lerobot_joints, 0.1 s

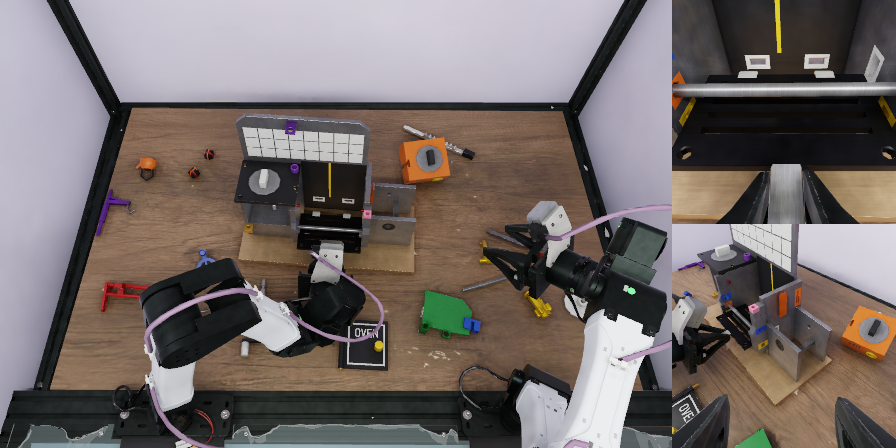R joints -29 46 50 -58 -63 -51, 214 -243 268, 66 66 -37, 71 -70 0, 53. L joints -64 108 36 36 -54 -30, 291 34 62, 94 -7 -33, -8 -100 0, 17. Camera -178 25 979, 51 -1 -86, 0 -100 1
{"right_j1.pos": -28.7, "right_j2.pos": 46.0, "right_j3.pos": 49.6, "right_j4.pos": -57.6, "right_j5.pos": -62.7, "right_j6.pos": -50.8, "right_grip.pos": 54, "left_j1.pos": -63.8, "left_j2.pos": 107.7, "left_j3.pos": 36.0, "left_j4.pos": 36.2, "left_j5.pos": -53.6, "left_j6.pos": -30.3, "left_grip.pos": 17}

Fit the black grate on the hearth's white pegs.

{"right_j1.pos": -28.7, "right_j2.pos": 46.0, "right_j3.pos": 49.6, "right_j4.pos": -57.6, "right_j5.pos": -62.7, "right_j6.pos": -50.8, "right_grip.pos": 54, "left_j1.pos": -62.8, "left_j2.pos": 107.5, "left_j3.pos": 35.7, "left_j4.pos": 37.5, "left_j5.pos": -52.2, "left_j6.pos": -29.3, "left_grip.pos": 0}
